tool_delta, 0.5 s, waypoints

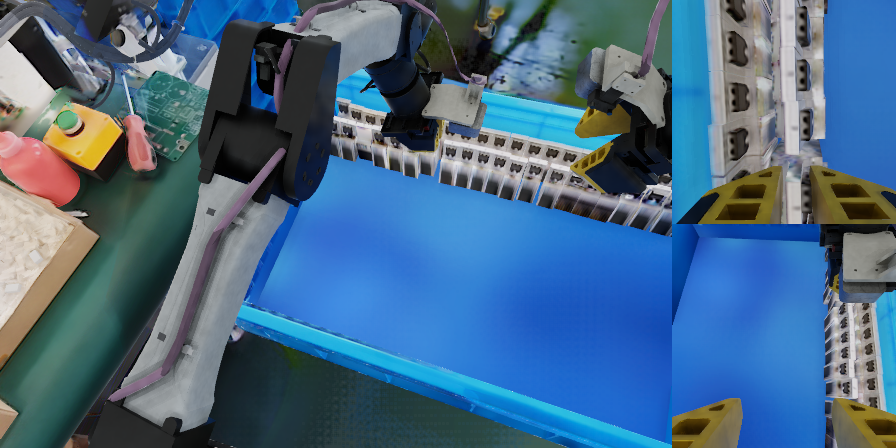R 198 493 323, -68 71 20, 29 1 96, 46. L 53 652 468, 35 93 -6, -35 7 -93, 14. Camera 745, -13 88 45, 99 14 0

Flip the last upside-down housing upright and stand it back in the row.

R500500500500500500501 L501503505500502500486
